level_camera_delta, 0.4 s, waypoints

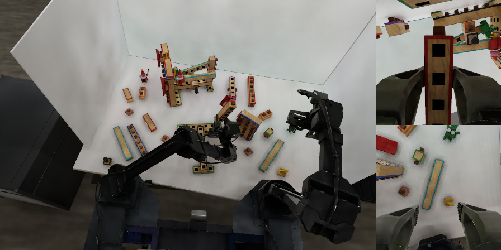R 424 739 395, 7 98 16, 93 -1 -38, 55. L 163 901 562, -9 8 99, -98 -19 -7, 31. Camera 996, 1 87 50, 100 -1 0

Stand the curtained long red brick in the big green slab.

R500500500500500500501 L508501495502501500469
